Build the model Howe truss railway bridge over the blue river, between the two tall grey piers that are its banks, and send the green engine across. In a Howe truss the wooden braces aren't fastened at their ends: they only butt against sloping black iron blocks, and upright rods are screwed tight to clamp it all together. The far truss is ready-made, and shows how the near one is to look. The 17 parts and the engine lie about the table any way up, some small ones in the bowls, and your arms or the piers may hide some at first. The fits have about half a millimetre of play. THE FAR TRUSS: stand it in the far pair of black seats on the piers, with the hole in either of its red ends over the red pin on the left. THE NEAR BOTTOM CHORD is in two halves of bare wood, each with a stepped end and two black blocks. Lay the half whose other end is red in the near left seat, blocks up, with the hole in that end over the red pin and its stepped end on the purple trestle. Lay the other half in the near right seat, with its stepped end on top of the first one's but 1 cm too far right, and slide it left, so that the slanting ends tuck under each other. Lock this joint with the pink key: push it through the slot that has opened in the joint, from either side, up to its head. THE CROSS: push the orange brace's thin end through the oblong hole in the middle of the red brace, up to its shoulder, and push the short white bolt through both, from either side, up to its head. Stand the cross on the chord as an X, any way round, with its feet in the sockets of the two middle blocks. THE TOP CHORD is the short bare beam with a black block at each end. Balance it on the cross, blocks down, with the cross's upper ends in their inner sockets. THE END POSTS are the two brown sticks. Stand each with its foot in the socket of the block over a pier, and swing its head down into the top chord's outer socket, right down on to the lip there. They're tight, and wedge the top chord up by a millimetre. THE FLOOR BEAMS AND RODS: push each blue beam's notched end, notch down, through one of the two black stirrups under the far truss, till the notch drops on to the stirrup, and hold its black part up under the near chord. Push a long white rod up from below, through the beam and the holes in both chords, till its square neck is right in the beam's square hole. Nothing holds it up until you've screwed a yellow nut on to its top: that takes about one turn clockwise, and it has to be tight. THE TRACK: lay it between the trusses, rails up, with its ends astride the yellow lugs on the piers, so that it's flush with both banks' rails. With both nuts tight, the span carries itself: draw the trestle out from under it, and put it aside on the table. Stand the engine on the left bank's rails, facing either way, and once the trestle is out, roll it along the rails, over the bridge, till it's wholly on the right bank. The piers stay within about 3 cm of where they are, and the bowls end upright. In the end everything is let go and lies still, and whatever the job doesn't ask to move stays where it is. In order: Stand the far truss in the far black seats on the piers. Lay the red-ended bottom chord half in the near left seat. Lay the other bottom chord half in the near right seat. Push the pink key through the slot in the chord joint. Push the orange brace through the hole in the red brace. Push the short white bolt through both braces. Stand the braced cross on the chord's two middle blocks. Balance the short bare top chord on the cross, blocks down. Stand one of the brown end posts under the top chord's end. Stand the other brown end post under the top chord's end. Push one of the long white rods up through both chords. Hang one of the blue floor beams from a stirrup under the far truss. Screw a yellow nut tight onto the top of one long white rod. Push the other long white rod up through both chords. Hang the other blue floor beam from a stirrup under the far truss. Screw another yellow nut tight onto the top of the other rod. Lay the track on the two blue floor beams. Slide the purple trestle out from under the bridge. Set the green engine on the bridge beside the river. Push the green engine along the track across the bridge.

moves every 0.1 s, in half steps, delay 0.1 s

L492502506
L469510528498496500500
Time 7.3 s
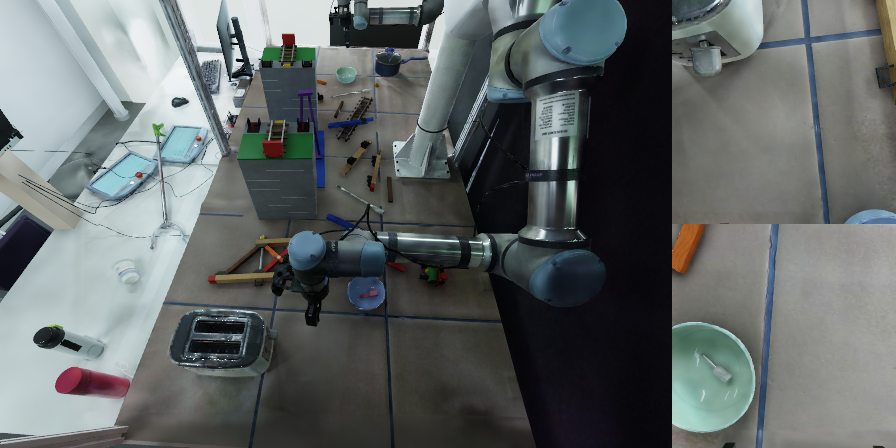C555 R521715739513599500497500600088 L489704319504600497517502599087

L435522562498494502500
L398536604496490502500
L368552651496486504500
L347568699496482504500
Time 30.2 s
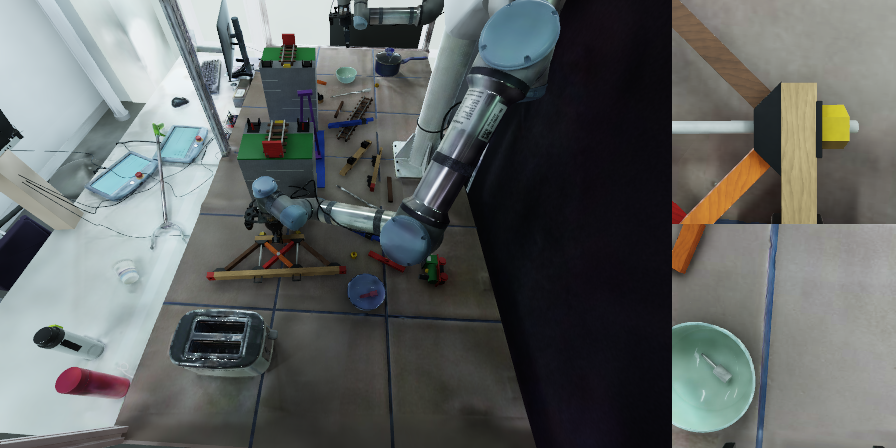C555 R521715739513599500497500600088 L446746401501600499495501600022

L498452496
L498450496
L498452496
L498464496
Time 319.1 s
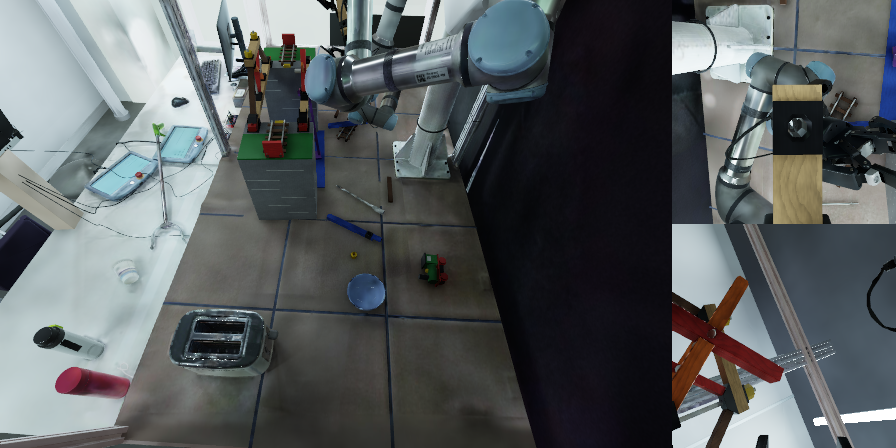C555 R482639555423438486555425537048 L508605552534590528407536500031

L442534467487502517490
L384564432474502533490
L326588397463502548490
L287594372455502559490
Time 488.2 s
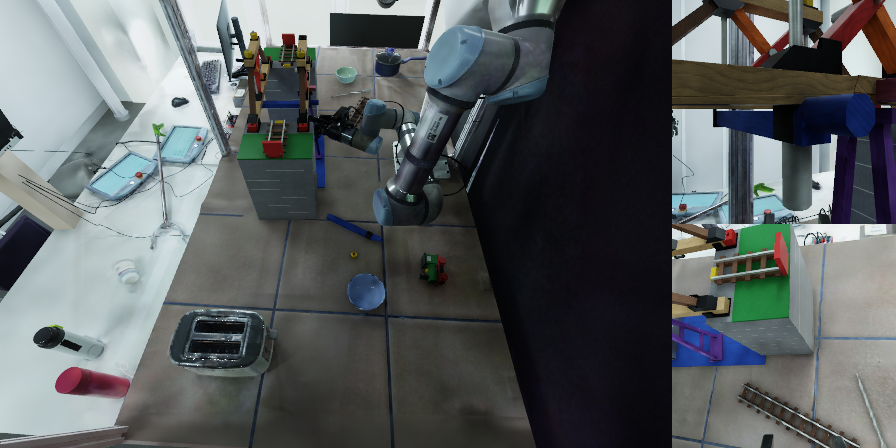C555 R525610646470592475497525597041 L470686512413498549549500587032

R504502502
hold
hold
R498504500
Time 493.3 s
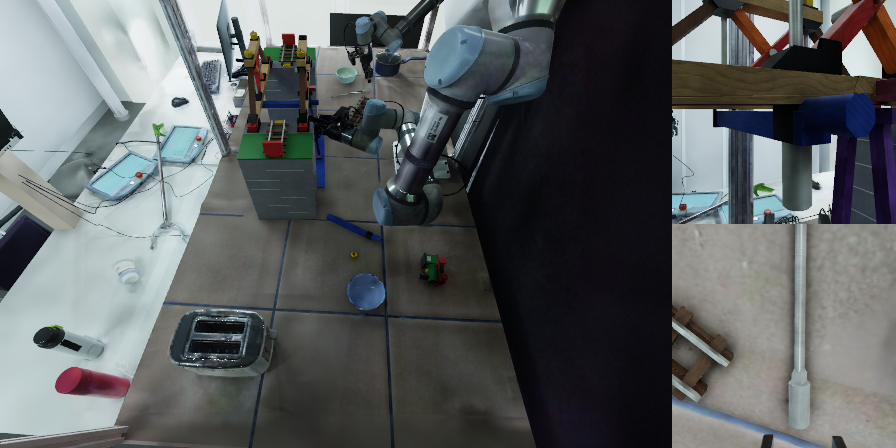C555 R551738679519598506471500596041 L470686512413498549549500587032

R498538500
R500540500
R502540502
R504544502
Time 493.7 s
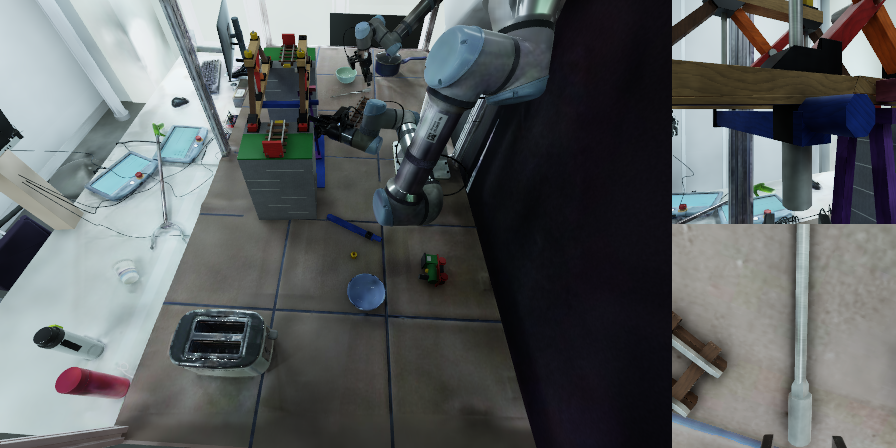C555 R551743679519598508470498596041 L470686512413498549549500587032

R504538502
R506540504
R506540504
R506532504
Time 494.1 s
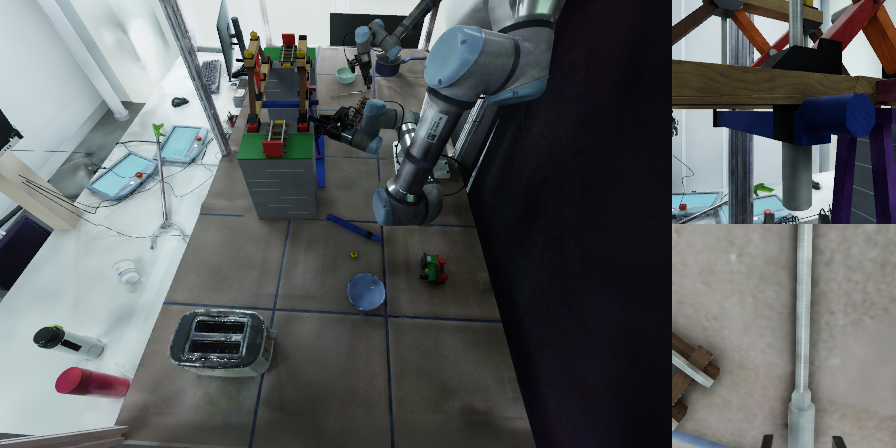C555 R552748679519598508470498596041 L470686512413498549549500587032

R506530504
R506526502
R504520502
R502514502
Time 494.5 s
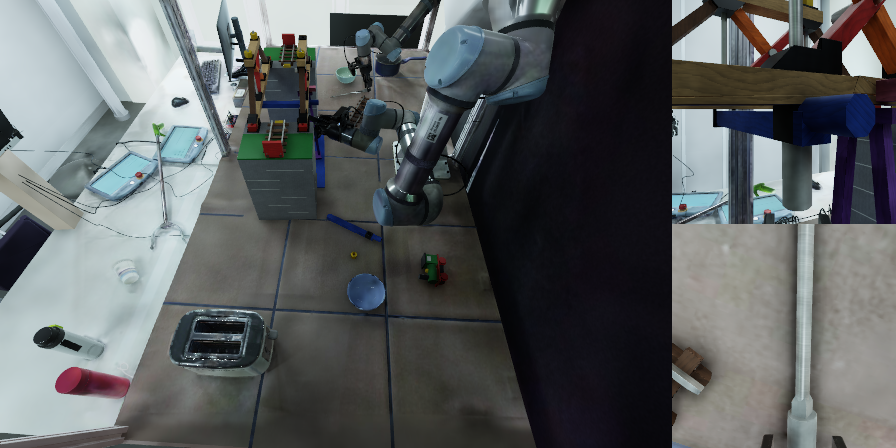C555 R552751680519598508470498596041 L470686512413498549549500587032

R502508502
hold
hold
hold
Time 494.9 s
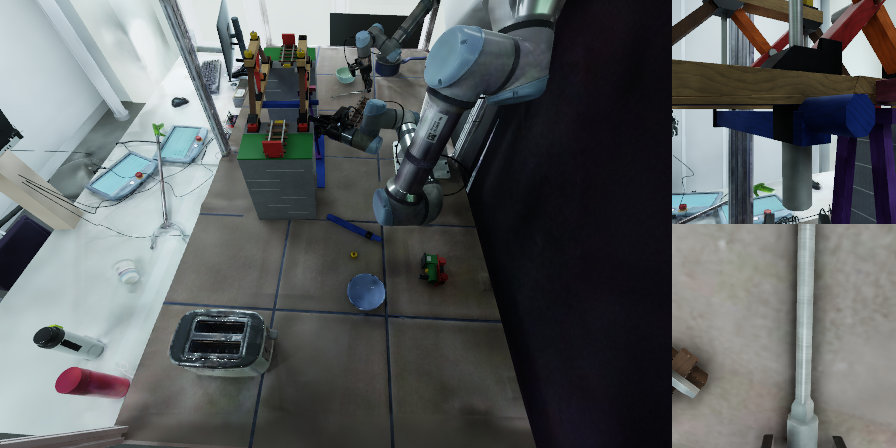C555 R553752680519598508470498596041 L470686512413498549549500587032

R500500500502500500460
R500498500502500500460
R500498500502500500460
hold
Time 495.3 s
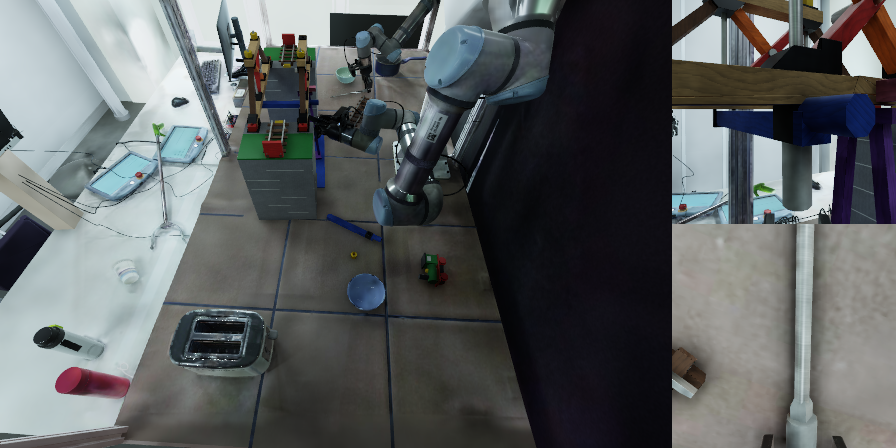C555 R553752680520598508470498596032 L470686512413498549549500587032

R500498498500500500467
R500498498500500500480
R500500498500500500480
R500500498500500500480
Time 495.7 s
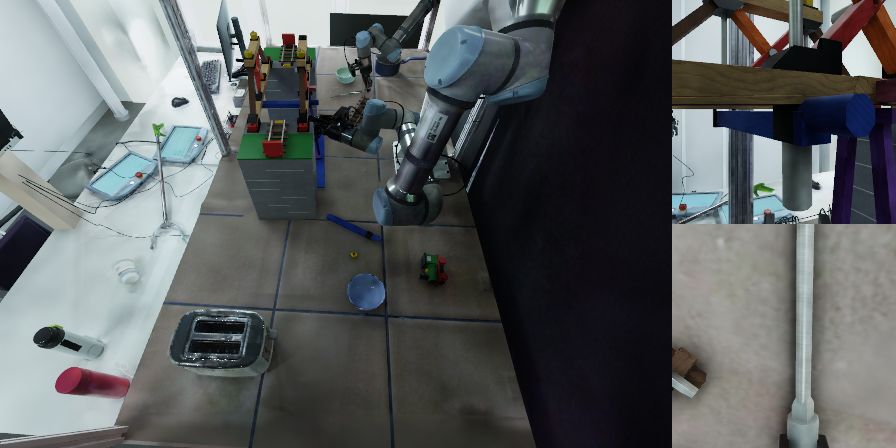C555 R553752680520598509470497596020 L470686512413498549549500587032

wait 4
R500488502
R500476502
R500476502
R500468504
R500464502
R500458502
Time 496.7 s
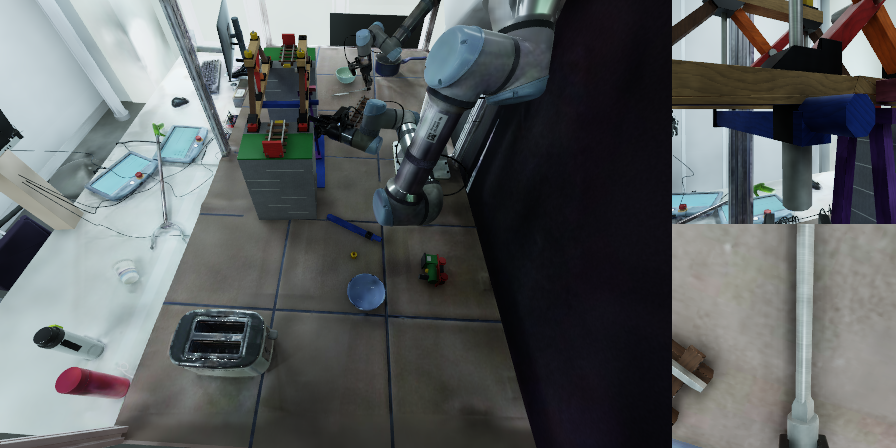C555 R552749679519598509470497595020 L470686512413498549549500587032

R500454502
R502458502
R502458504
R502456504
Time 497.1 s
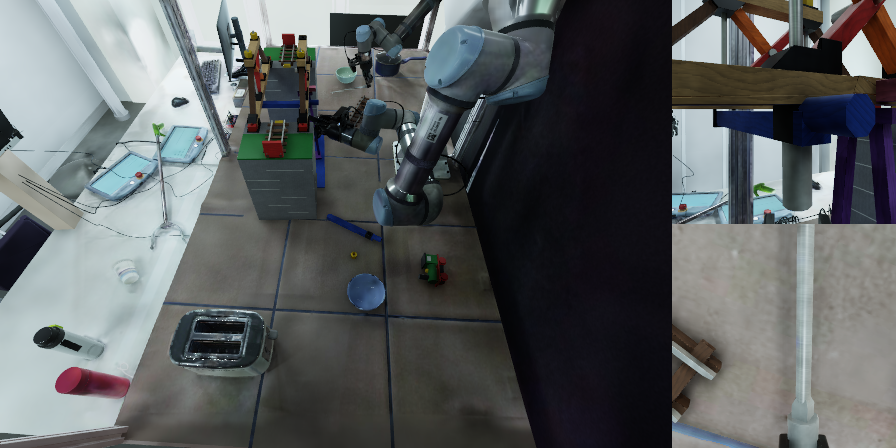C555 R552744679519598509470497595020 L470686512413498549549500587032

R502454504
R502456502
R502468502
R502478502
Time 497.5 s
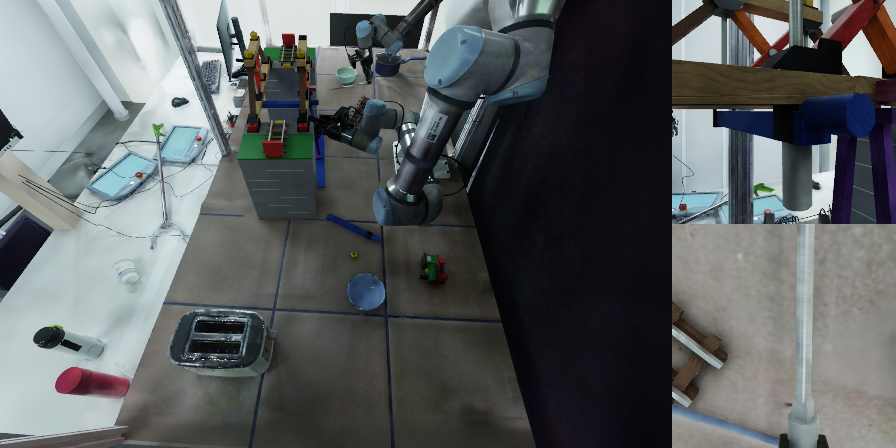C555 R552739679519598509470497595020 L470686512413498549549500587032

R500488502
R500494502
R500496502
hold
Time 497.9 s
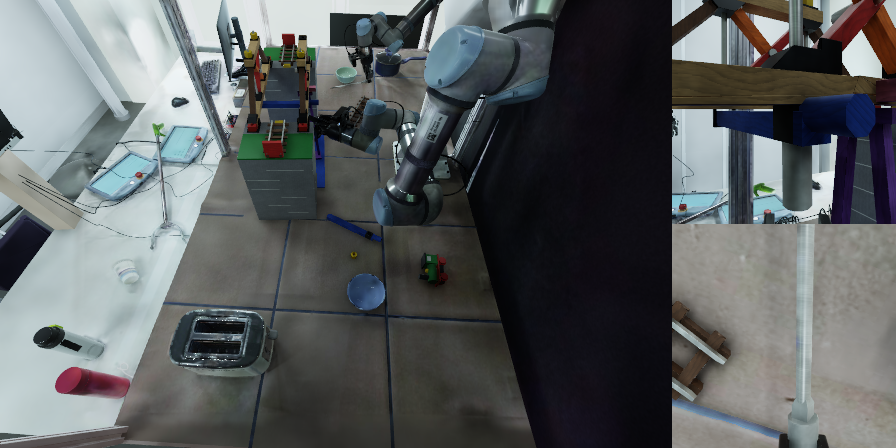C555 R552737679519598509470497595020 L470686512413498549549500587032

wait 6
R498504498506506500490
R498506496514512501490
R496508492524520503490
R493508486534526504490
R493504484544532508490
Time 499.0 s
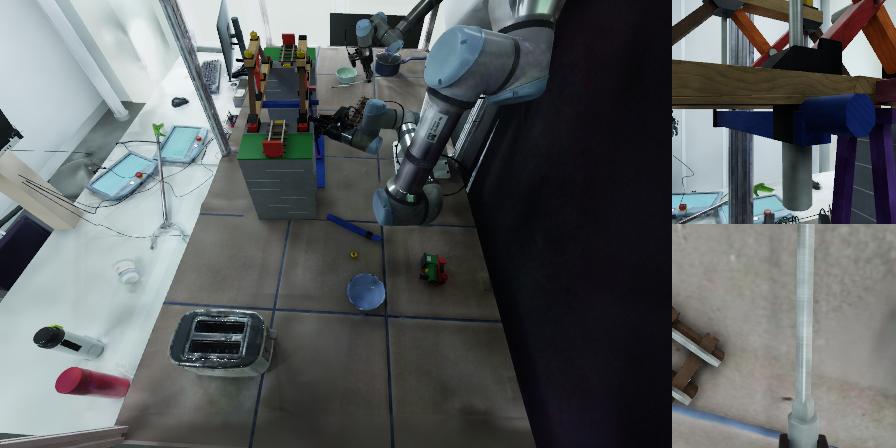C555 R552738680520597513475492596020 L470686512413498549549500587032

R495500482553536511490
R497490480561540517490
R499480478565540524490
R501468478570538530490
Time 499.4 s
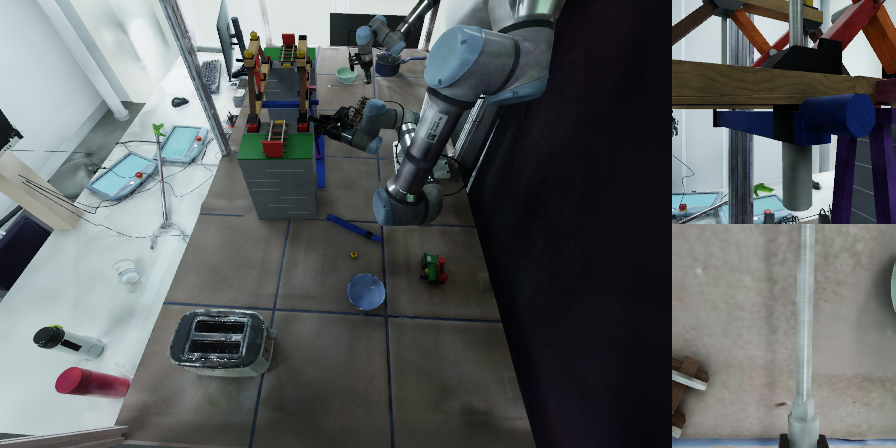C555 R552738678519592533492468594020 L470686512413498549549500587032

R503454476570536538490
R503438476571530544490
R501424474569524550490
R498412472565518555490
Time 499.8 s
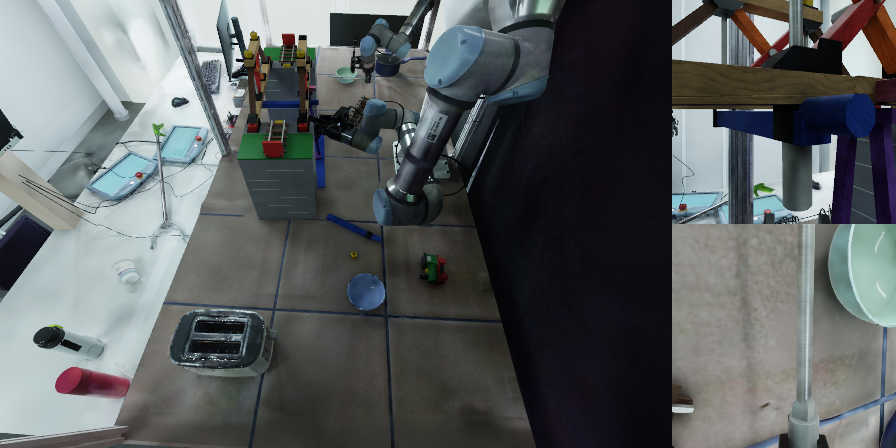C555 R552732675512581557513442580020 L470686512413498549549500587032

R496404470559510557490
R492400468553504557490
R490398466545498558490
R486402465537494554490
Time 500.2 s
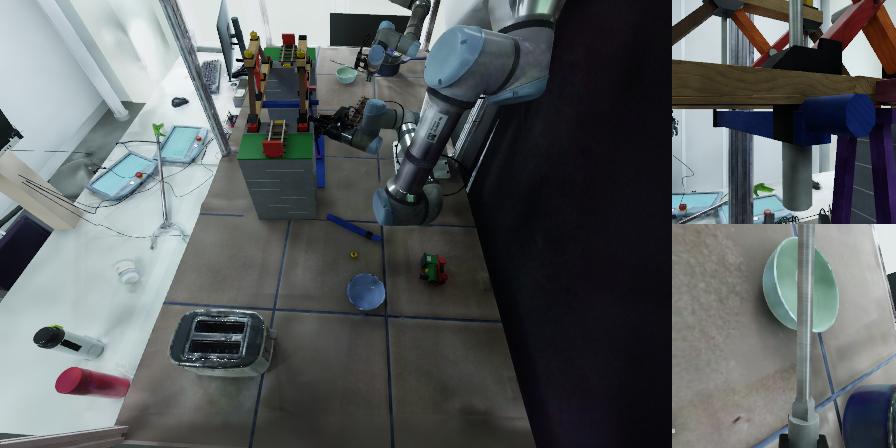C555 R552722672500568574529430565020 L470686512413498549549500587032

R486408465531492550490
R484420467524490545490
R486434471518490535490
R489452477511492525490
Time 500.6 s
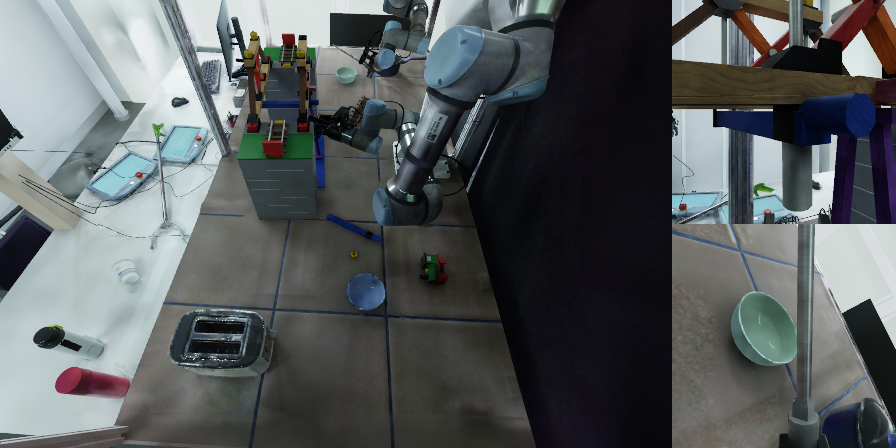C555 R550711669485555582543429555020 L470686512413498549549500587032

R493468484507494516490
R495482490503496510490
R498492494500498506490
R498496494
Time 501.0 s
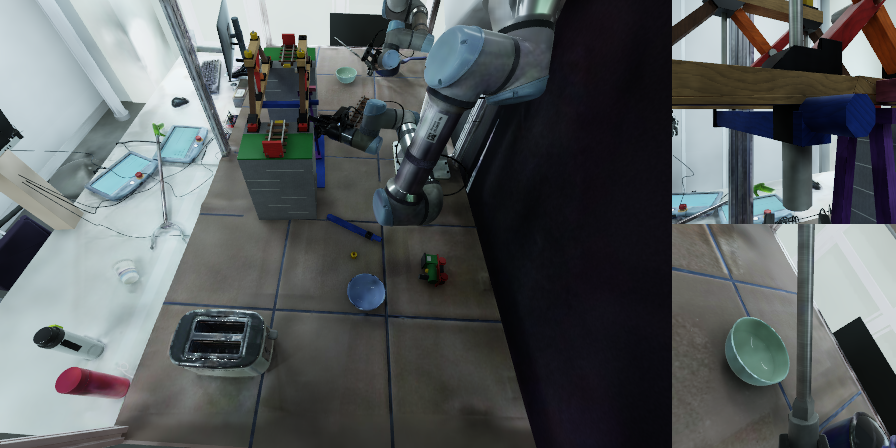C555 R549706667478550584547430554020 L470686512413498549549500587032

R500498496
hold
hold
hold
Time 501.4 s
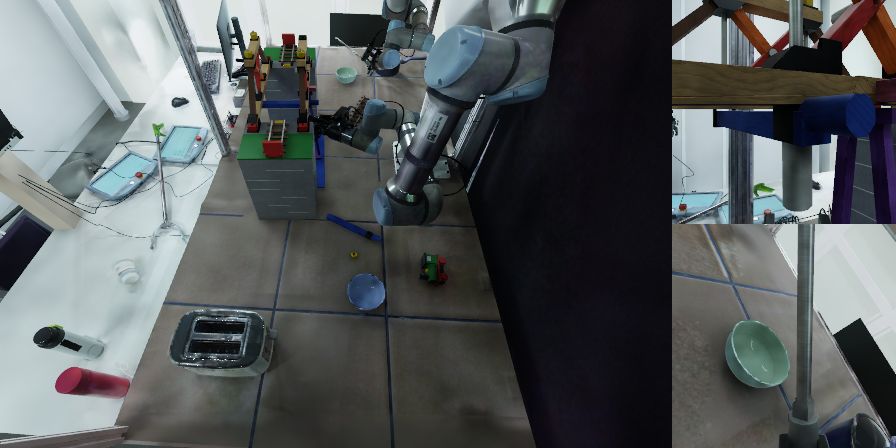C555 R549706666478550584548431554020 L470686512413498549549500587032

R496500498502498500490
R486498501502496504490
R468494504505492512490
R448488507507488520490
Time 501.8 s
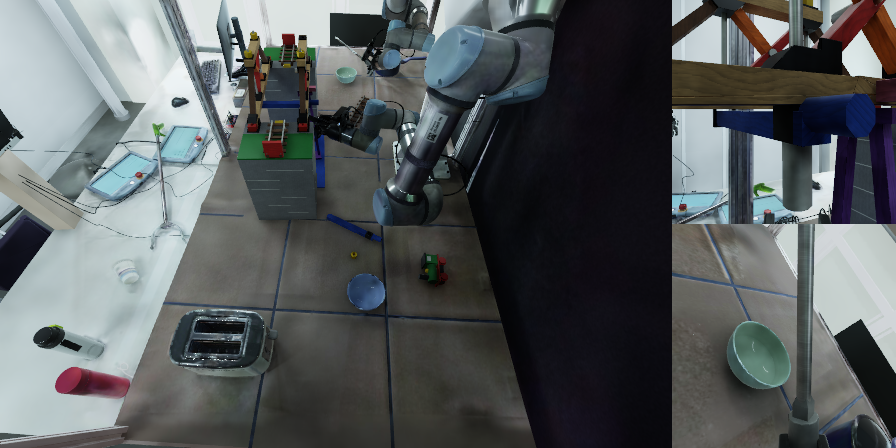C555 R548706666476549584548431554020 L470686512413498549549500587032

R426480508510482528490
R406472507512476535490
R388464504512470543490
R374454497513464549490
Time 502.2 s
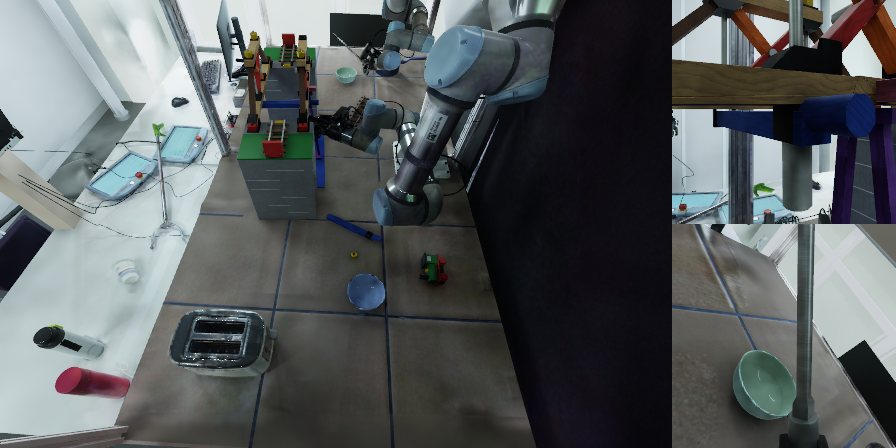C555 R539703666463543583552435556020 L470686512413498549549500587032

R363448487513458555490
R356440474511452559490
R353434458511444561490
R355432442509438562490
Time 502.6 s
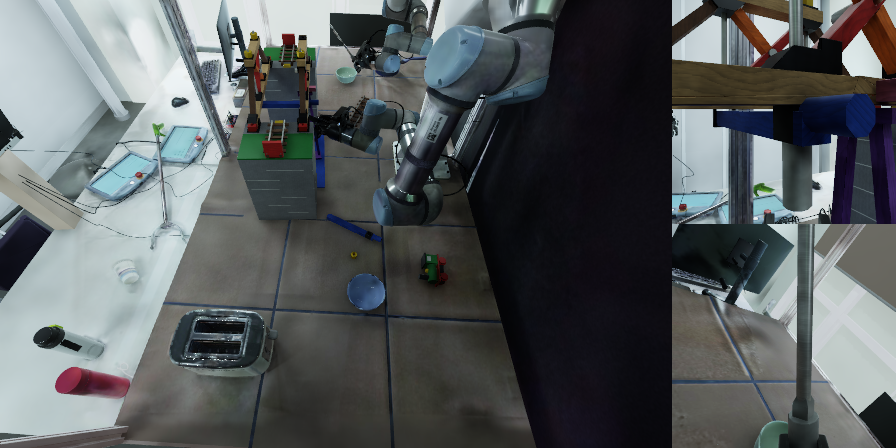C555 R525698665444530577555444562020 L470686512413498549549500587032

R360430424507434560490
R369432405505430558490
R382434388503426554490
R397440375501422550490
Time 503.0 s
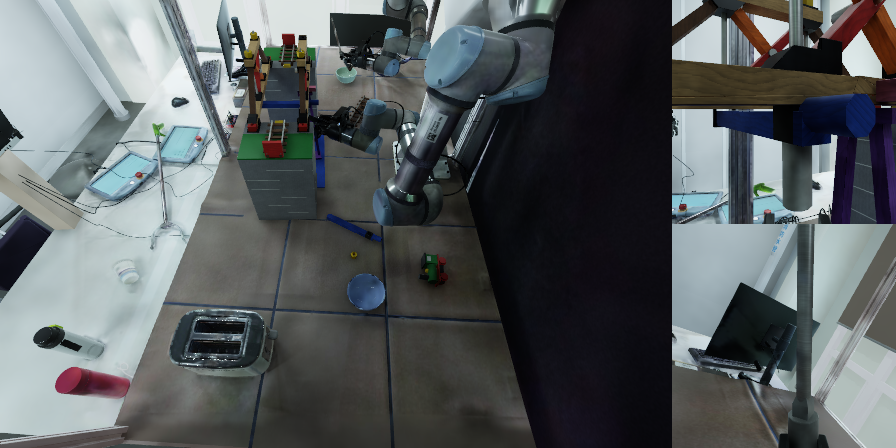C555 R506688654417507556548457576020 L470686512413498549549500587032

R414448362498418544490
R434458355498418538490
R452470352496418532490
R470480351495420526490
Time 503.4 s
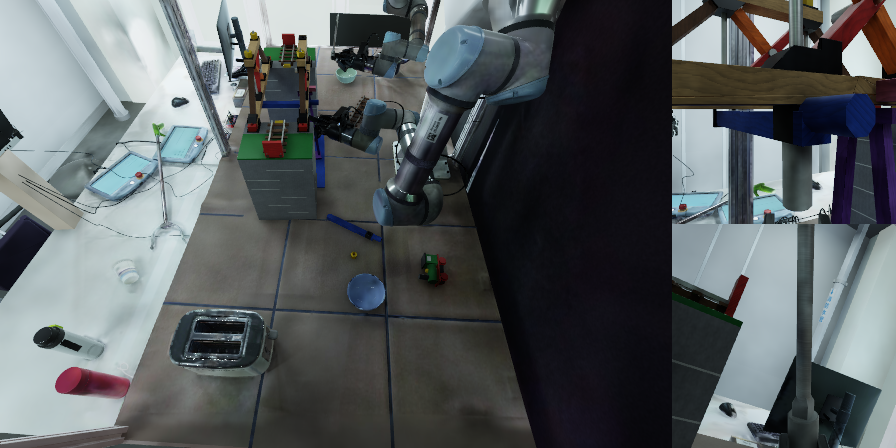C555 R496682640405493529530464588020 L470686512413498549549500587032

R486490355497422522490
R498500362497424516490
R511508373499430510490
R518514387498436506490
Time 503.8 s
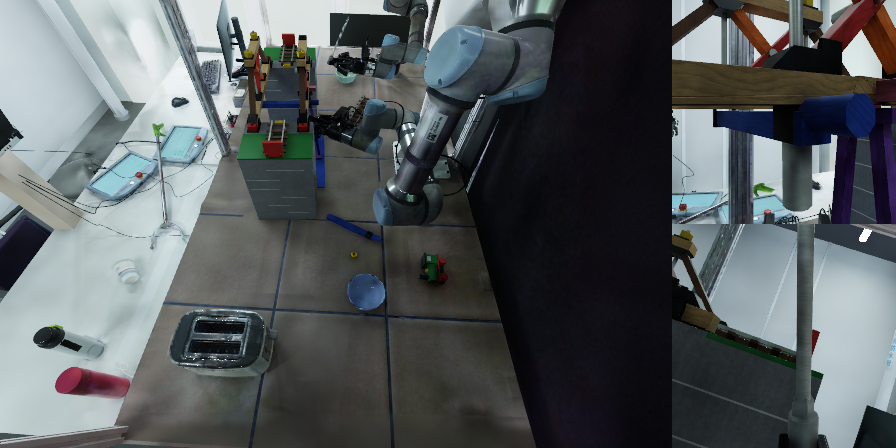C555 R493680621402483497502468595020 L470686512413498549549500587032

R523518403498444504490
R524520419498452502490
R523518439500462500490
R518514457500474500490
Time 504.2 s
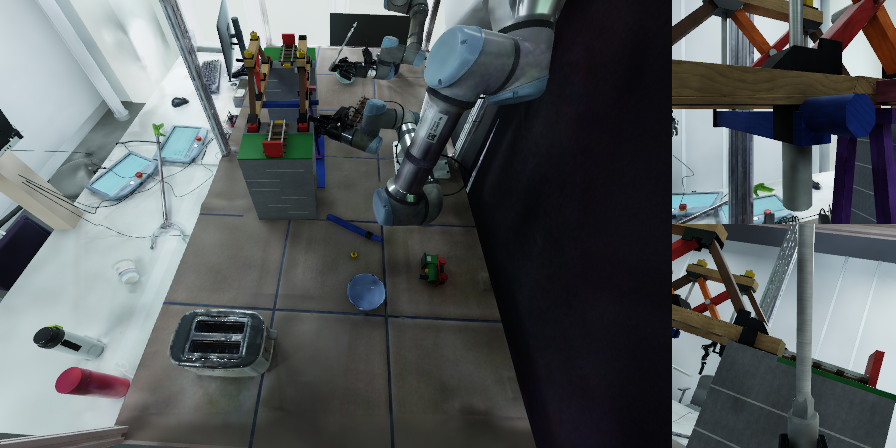C555 R496682607406480471478469592020 L470686512413498549549500587032

R511510475500484500490
R505508490502492500490
R502506498
R500504502
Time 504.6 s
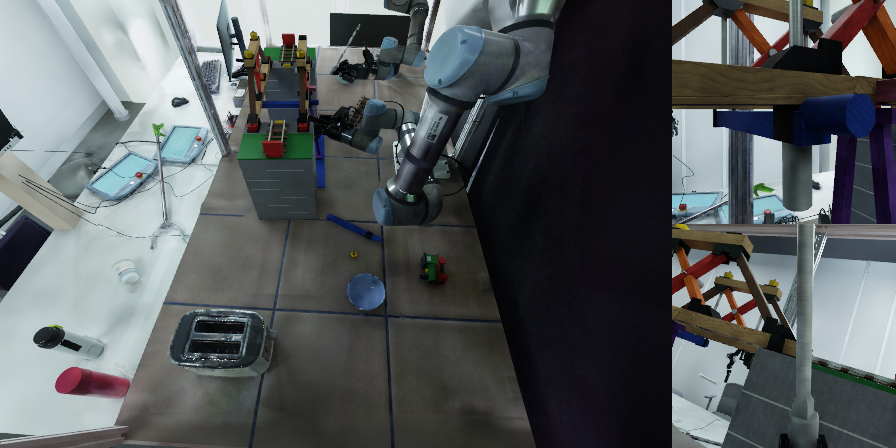C555 R498683604409480465471469591020 L470686512413498549549500587032

R498504504
R498502504
R498502504
R498502504
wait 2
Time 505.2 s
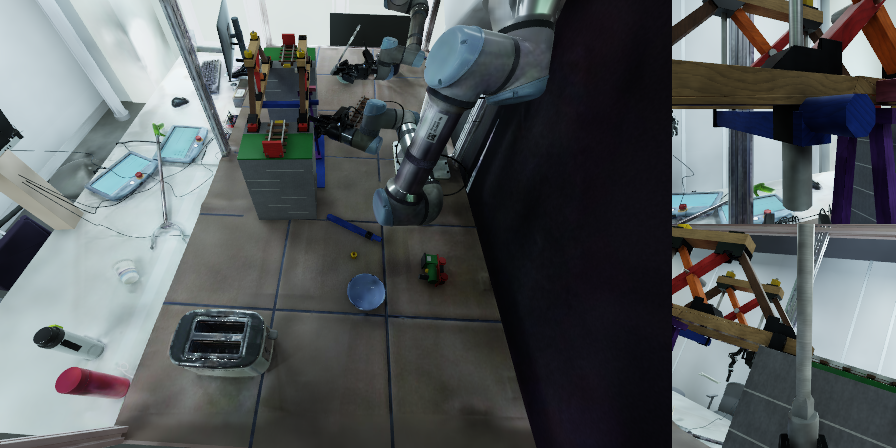C555 R498683604409481464471468590020 L470686512413498549549500587032

R498502494498498500490
R493508476498490498490
R487520451496478494490
R480538419495466486490
R470558395493456478490
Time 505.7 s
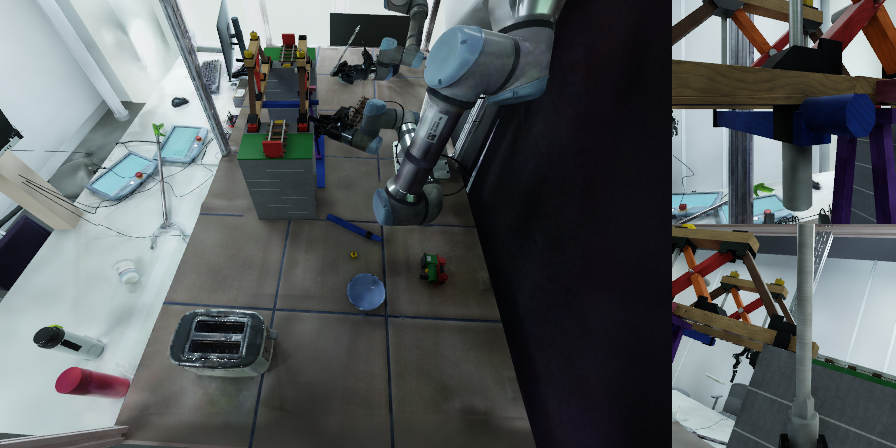C555 R497685601411481459466469589020 L470686512413498549549500587032

R465578380494450466490
R461594374493448454490
R459606378497450444490
R460610392499456438490
